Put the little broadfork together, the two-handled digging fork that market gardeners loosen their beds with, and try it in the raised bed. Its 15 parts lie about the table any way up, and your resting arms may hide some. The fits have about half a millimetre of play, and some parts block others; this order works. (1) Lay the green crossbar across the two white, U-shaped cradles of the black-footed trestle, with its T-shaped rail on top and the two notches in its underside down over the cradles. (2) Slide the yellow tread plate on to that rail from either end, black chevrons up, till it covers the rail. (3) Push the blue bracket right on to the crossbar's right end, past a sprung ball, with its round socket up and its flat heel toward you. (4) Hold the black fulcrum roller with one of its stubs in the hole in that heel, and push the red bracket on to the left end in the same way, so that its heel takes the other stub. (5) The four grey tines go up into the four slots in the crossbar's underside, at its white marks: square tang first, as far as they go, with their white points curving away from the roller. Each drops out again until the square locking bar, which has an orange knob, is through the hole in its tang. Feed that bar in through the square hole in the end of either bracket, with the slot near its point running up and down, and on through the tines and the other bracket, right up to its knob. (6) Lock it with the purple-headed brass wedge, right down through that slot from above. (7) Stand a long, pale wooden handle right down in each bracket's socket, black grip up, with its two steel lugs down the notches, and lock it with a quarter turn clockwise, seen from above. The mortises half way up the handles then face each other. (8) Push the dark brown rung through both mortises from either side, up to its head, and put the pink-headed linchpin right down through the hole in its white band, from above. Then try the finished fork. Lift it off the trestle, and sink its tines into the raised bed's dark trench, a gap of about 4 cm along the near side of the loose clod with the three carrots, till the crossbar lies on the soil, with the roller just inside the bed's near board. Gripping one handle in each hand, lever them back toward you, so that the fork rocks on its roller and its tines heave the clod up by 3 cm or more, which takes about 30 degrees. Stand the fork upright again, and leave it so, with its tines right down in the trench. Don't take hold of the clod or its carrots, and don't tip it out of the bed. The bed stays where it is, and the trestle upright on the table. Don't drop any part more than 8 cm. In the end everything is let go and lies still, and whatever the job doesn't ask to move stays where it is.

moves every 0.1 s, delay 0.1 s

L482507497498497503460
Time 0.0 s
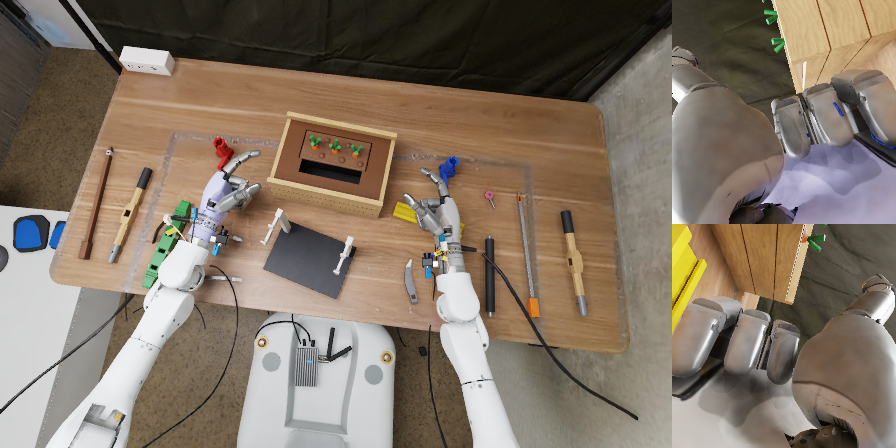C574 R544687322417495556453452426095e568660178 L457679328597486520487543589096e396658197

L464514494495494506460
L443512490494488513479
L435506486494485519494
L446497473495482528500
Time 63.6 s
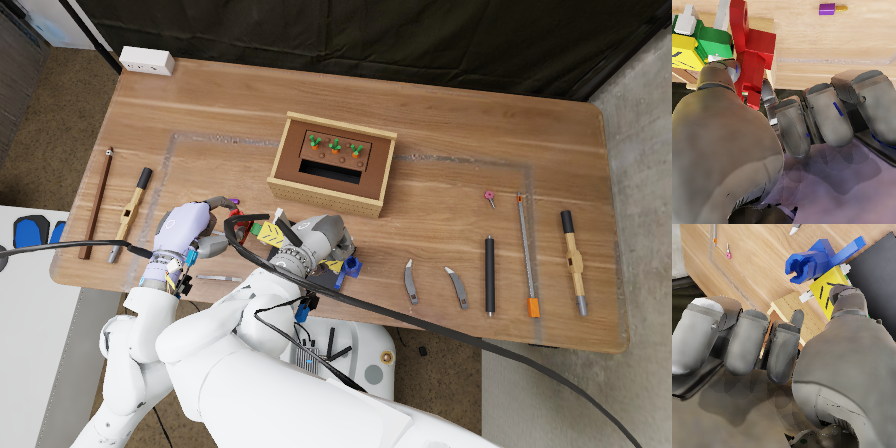C574 R498660278547586482461502408037e514541221 L450669298545587522459499591025e389660175

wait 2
R489504502498499505500e512505509
R472508510495498515500e538515525
R470509512495499517500e545521528
R484507503496501510500e524515516
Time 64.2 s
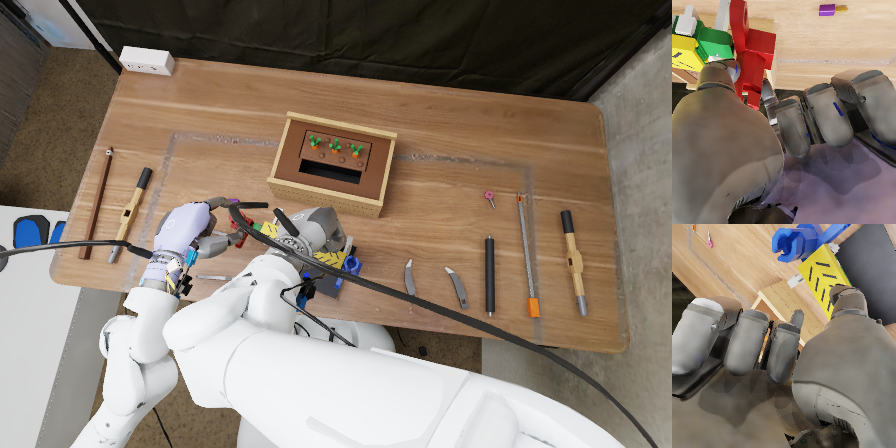C574 R492660282537591481463496407037e521543225 L450669298545587521459499591025e389660175

R493506495498500503500
R497502498
hold
hold
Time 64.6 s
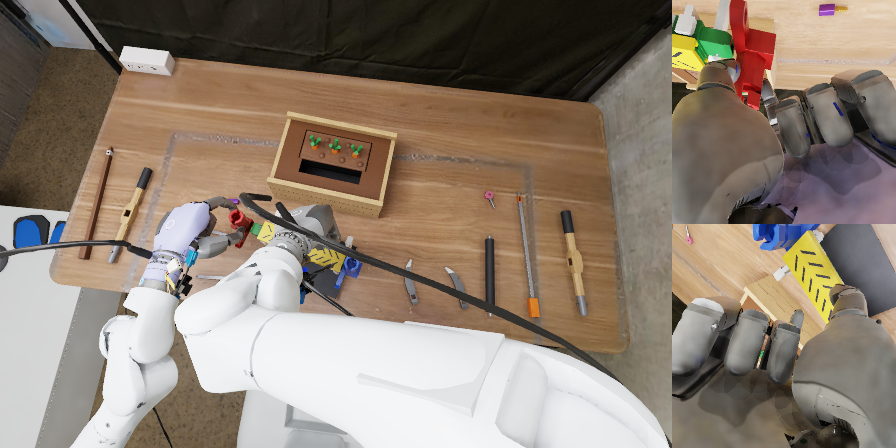C574 R489662282532592479463492407037e527547229 L450669298545587522459499591025e389660175

hold
R496501502499500502500e506504504
R489503509498500508500e521514512
R487504519498502514500e539527519
R492506526499504516500e548537520
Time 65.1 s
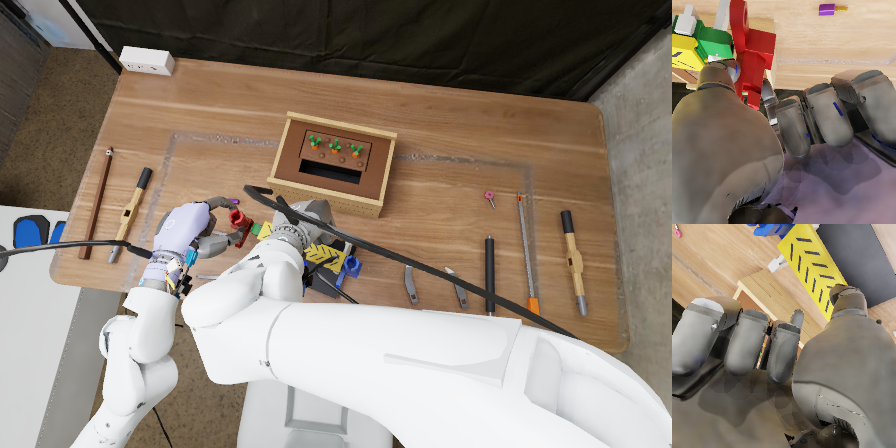C574 R487662286526594479464489407037e532550231 L450669298545587522459499591025e389660175

R500508526499505514500e545539516
R503508516499505510500e531529509
R501506504499503505500e513514504
R498502500
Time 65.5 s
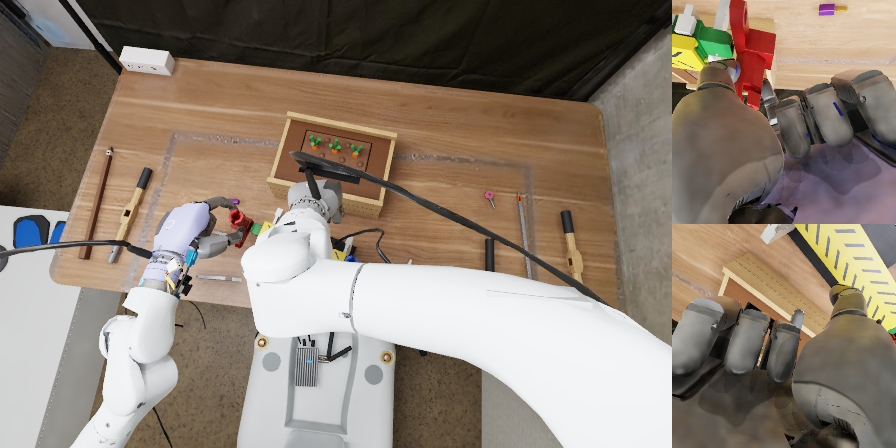C574 R487664295509597478461483409037e547562237 L450669298545587522459499591025e389660175

hold
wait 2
R500501502e502502501
R499502508500500503500e508511502
R501505515501502506500e517523504
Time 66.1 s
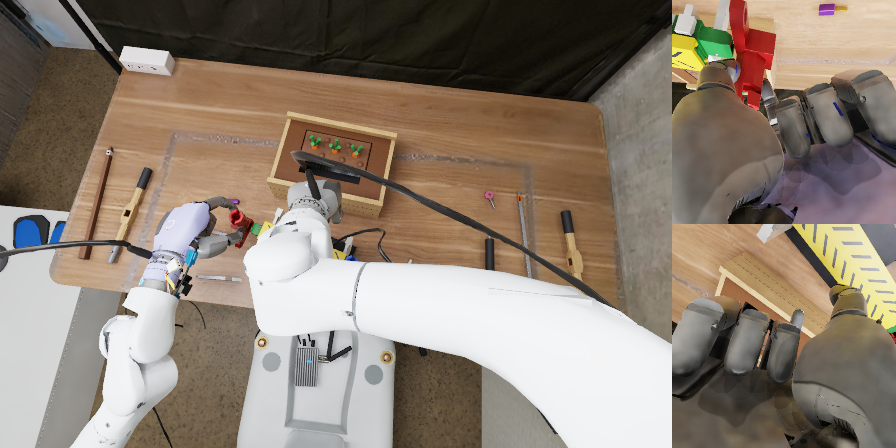C574 R487664296508597478462483409037e549564237 L450669298545587522459499591025e389660175

R506509522502504508500e524534504
R513514527503506508500e528544503
R525518530503509508500e532550499
R539523531503512508500e534553494
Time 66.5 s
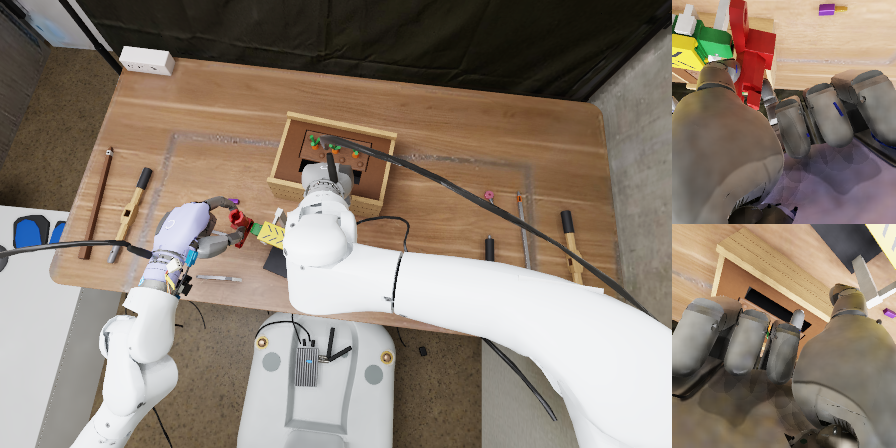C574 R491666308498599484458485410037e558577237 L450669298545587522459499591025e389660175

R553526530504514506500e534553488
R563528525504515503500e532551484
R566529517503515501500e528545482
R563527511502513500500e523537481
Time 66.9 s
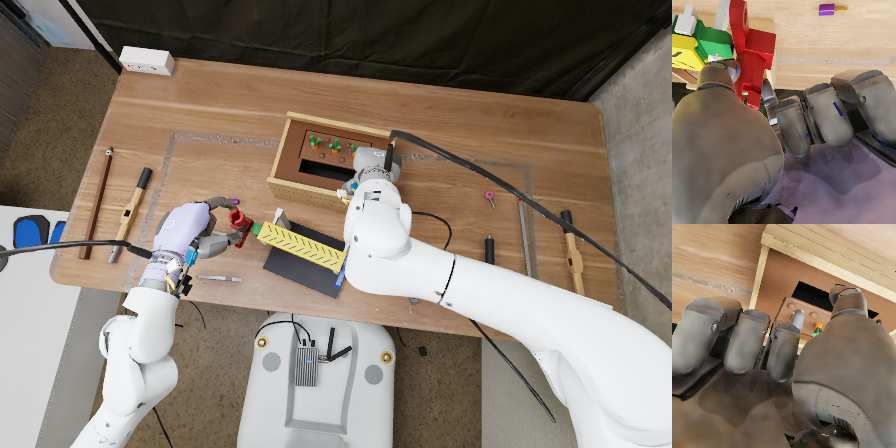C574 R514674321490599494443490419037e571596233 L450669298545587522459499591025e389660175

R552522505501511499500e518527484
R533515501500507499500e510516490
R512507499e504507495
R502502500
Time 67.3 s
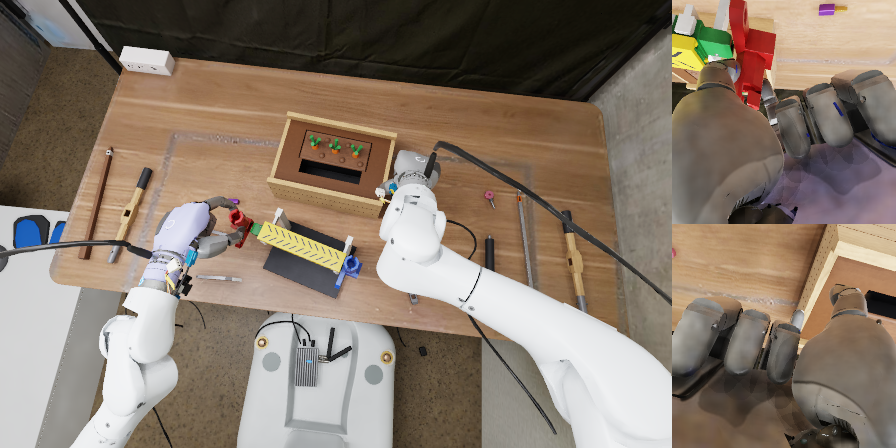C574 R532681323491600497433492426037e577606228 L450669298545587522459499591025e389660175

hold
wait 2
R498499501e500502499
R492498503502499501500e499504500
R484496505503498502500e497507500
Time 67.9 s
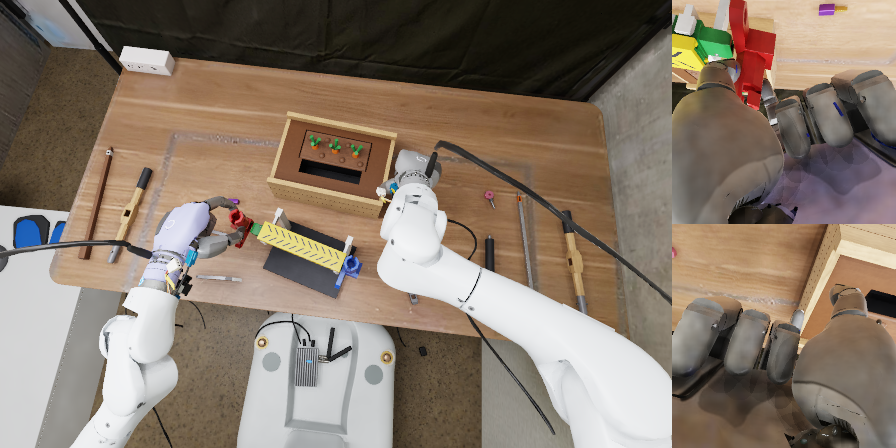C574 R532681324491600498433492426037e577607228 L450669298545587522459499591025e389660175

R476493507504496503500e494511501
R467490509505495505500e491514501
R462488510506495506500e489518501
R458484511508495506500e486521501
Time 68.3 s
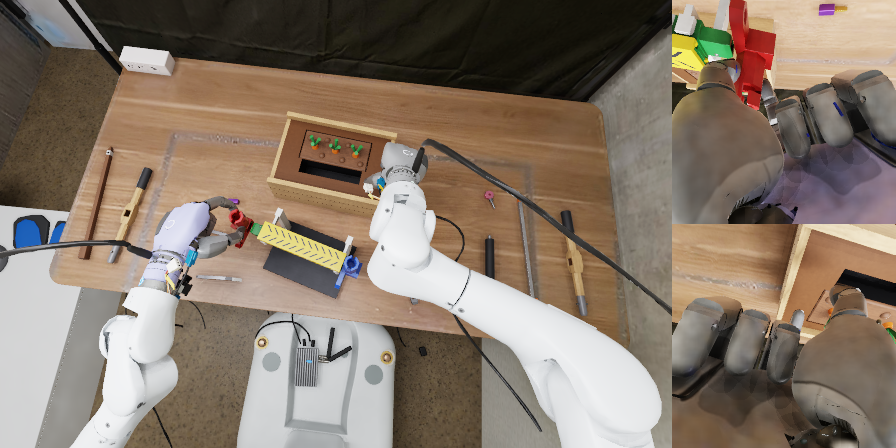C574 R522677328487599505437495423037e575611228 L450669298545587522459499591025e389660175

R455481510509496507500e484524500
R455478510509496509500e482527498
R458475509509497510500e481529496
R465473509509499510500e480531493
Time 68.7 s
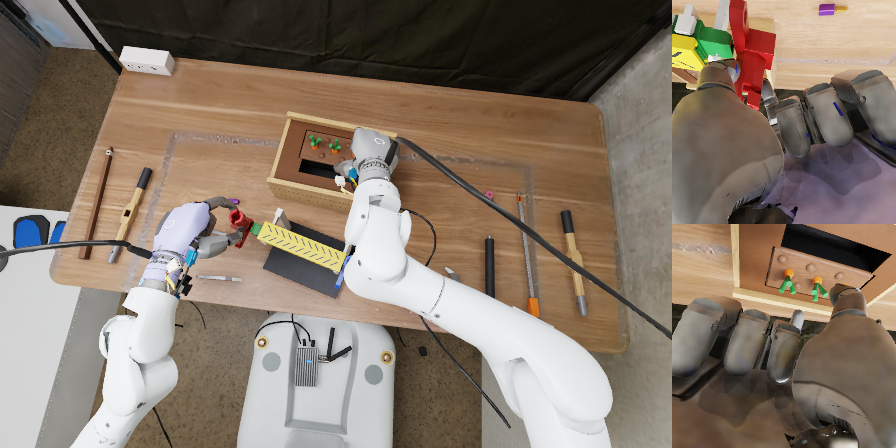C574 R505667333477596518442501419037e568621227 L450669298545587522459499591025e389660175

R471472508509501511500e478532491
R481472508509503512500e478533488
R494474508508506512500e478534485
R507478507507508512500e477534482
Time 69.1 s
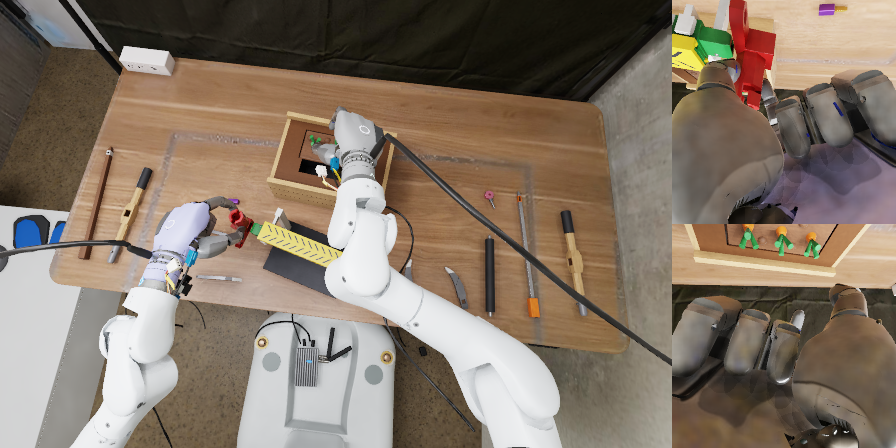C574 R496654338465588532440505421037e559633224 L450669298545587522459499591025e389660175

R520484505506511511500e477534479
R534493503504514510500e477533476
R546502499502515509500e477531473
R558513494501517508500e478530470
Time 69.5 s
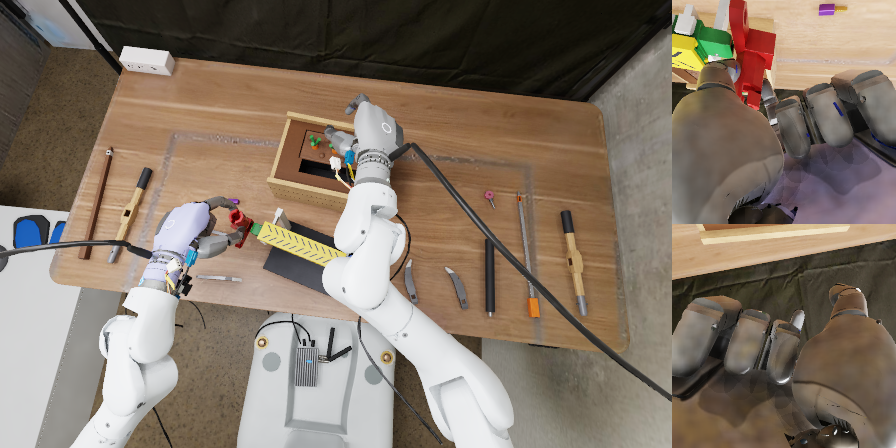C574 R506646341461579547427505432037e550646216 L450669298545587522459499591025e389660175

R568525488499519507500e479529467
R575536480496520506500e478526467
R579545472493521504500e479523466
R581552463491522502500e480520466
